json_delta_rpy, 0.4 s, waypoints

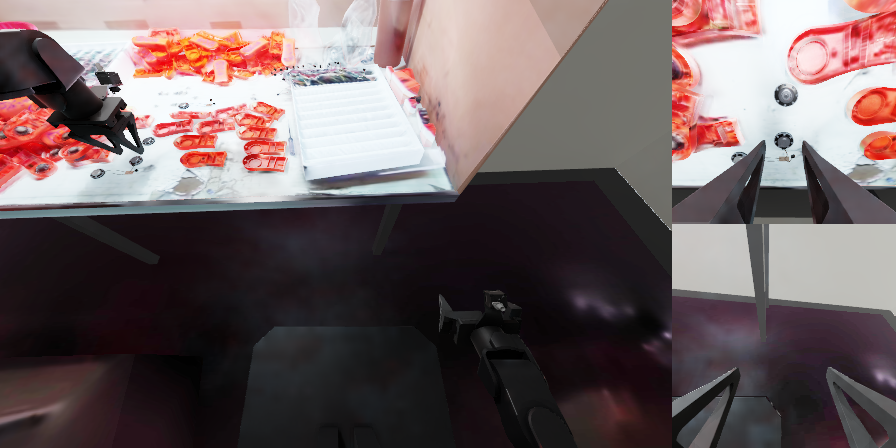R 326 -262 -167, 83 -7 -55, 1 -99 14, 99. L 590 459 29, 3 0 -100, 2 -100 0, 42. Base. Camera 220 23 353, 50 1 -87, 0 -100 -1

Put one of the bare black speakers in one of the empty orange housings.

{"right": {"position": {"x": 0.1, "y": 0.1, "z": -0.2}}, "left": {"position": {"x": -2.2, "y": 3.0, "z": -8.8}, "rotation": {"roll": 0.0, "pitch": 0.4, "yaw": 0.3}, "grip": 0.43}, "base": {"forward": 0.0, "left": 0.1, "turn_left": 0.0}}
